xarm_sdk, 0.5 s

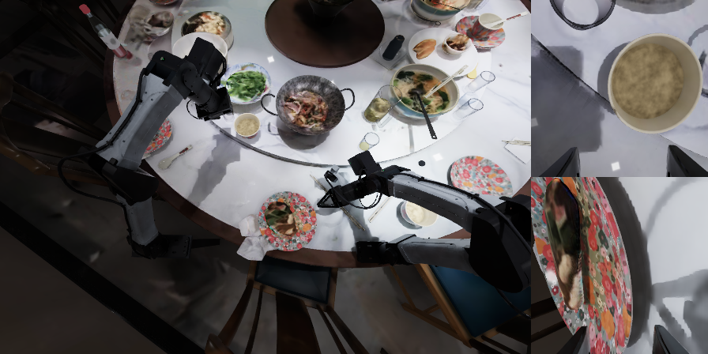R 159 -182 54, -27 75 -60, 23 -56 -80, 33. L 429 163 199, 29 -16 -94, 18 -96 22, 45. Camera 42 1 718, 31 3 -95, 2 -100 -3
right.set_servo_cartesian([159.1, -181.6, 53.5, -127.1, -0.9, 20.8])
right.set_gripper_position(288)
left.set_servo_cartesian([429.3, 163.0, 199.1, 166.8, -14.2, 14.1])
left.set_gripper_position(389)

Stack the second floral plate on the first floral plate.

right.set_servo_cartesian([148.7, -180.7, 53.8, -124.5, 1.2, 20.5])
right.set_gripper_position(298)
left.set_servo_cartesian([425.4, 166.4, 208.0, 166.7, -14.6, 14.1])
left.set_gripper_position(398)
